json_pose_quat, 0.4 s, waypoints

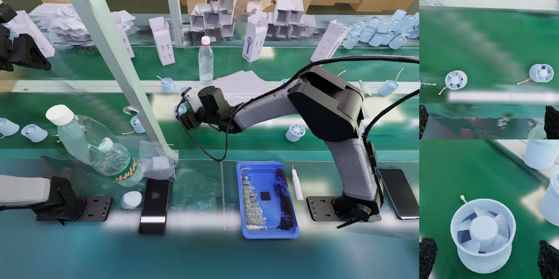R 358 97 44, 52 72 -46, 81 -58 0, 80. L 276 441 306, 44 -2 -90, 0 -100 2, 94. Camera -84 3 556, 52 0 -85, 0 -100 0
{"right": {"position": [0.358, 0.097, 0.044], "rotation": [0.237, -0.760, -0.390, -0.462], "gripper": 0.080}, "left": {"position": [0.276, 0.441, 0.306], "rotation": [0.009, 0.974, 0.003, 0.226], "gripper": 0.094}}

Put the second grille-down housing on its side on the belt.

{"right": {"position": [0.372, 0.119, 0.030], "rotation": [0.237, -0.761, -0.387, -0.464]}}
